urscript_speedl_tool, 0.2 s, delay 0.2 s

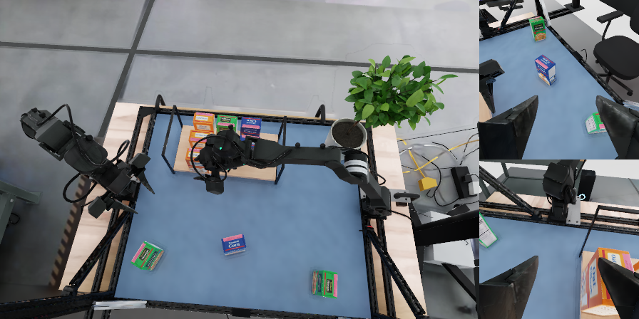R -124 820 319, -84 55 -2, -4 -2 100, 60. L -243 695 180, 65 61 -45, -57 1 -82, 60. Camera 1016, 1 92 39, 100 -2 0

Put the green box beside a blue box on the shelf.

speedl(in_tool([-0.094, -0.498, -0.141, 0.89, -0.27, -0.80]), a=5) # right
rq_move(59) # right
speedl(in_tool([0.000, 0.000, 0.000, 0.00, 0.00, 0.00]), a=5) # left
rq_move(61) # left
